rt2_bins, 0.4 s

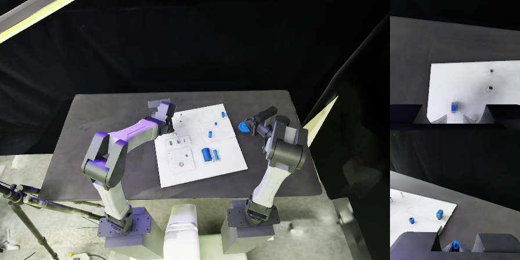R 413 -297 60, 86 48 -19, 49 -87 0, 11. L 399 90 63, 70 8 -71, 12 -99 0, 26. Camera -196 -26 926, 56 -2 -83, -6 -100 -2

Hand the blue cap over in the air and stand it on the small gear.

0 128 127 126 128 128 128 255 131 129 122 128 128 128 159
